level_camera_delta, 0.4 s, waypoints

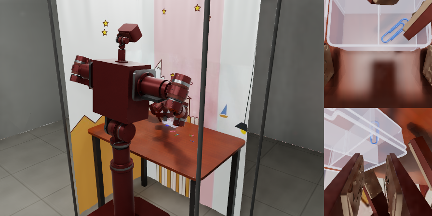R 25 820 2015, 0 73 69, -100 -3 4, 14. L 13 840 2050, 39 85 -36, -71 3 -71, 64. Camera 861, 0 34 94, 100 0 0

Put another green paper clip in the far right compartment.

R501496499500500500499 L500500500500500500487
